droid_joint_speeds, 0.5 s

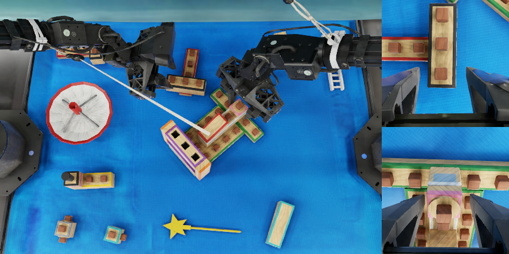R joints -21 11 22 11 54 109, 104 -100 63, -10 11 -99, -73 -68 1, 43. L joints 32 8 33 129 -26 -98, 172 60 79, -2 -60 -80, -99 11 -6, 44. Camera -174 -5 791, 30 2 -95, 2 -100 -2

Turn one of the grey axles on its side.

[-0.02, -0.10, -0.06, -0.02, 0.16, 0.01, 0.38, 0.03, -0.14, 0.04, 0.11, -0.07, -0.10, 0.35]
